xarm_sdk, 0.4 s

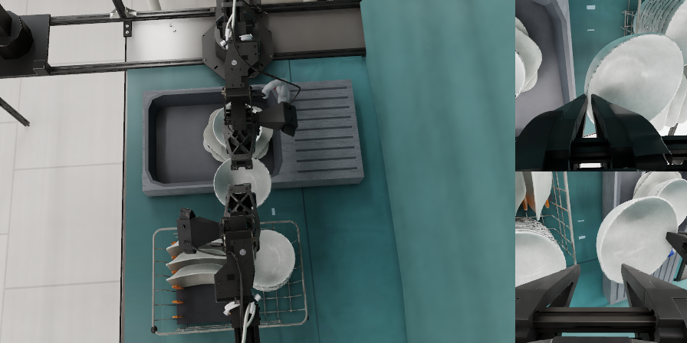R -3 -74 262, 2 41 -91, -1 91 41, 42. L -2 63 228, 0 -33 -94, 0 -94 33, 2. Camera 14 -285 1275, 2 29 -96, 100 -6 0
right.set_servo_cartesian([-3.1, -74.5, 261.5, 155.9, 1.3, -179.7])
right.set_gripper_position(566)
left.set_servo_cartesian([-2.0, 62.6, 228.4, 160.8, -0.2, -0.2])
left.set_gripper_position(23)

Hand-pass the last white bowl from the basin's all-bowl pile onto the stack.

right.set_servo_cartesian([-4.4, -62.3, 231.6, 156.3, 0.2, -179.8])
right.set_gripper_position(572)
left.set_servo_cartesian([-2.0, 62.7, 228.5, 160.8, -0.2, -0.2])
left.set_gripper_position(0)
